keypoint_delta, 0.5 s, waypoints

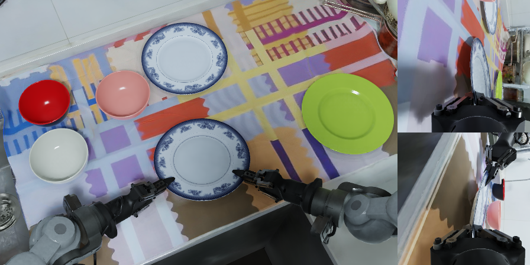R 86 975 356, -83 35 44, -31 -94 16, 6. L -62 973 337, 73 36 58, 28 -93 22, 6. Camera 1004, 0 90 43, 100 0 0

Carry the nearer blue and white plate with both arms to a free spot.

R499509498499495501503507499 L499509499499507497502495500
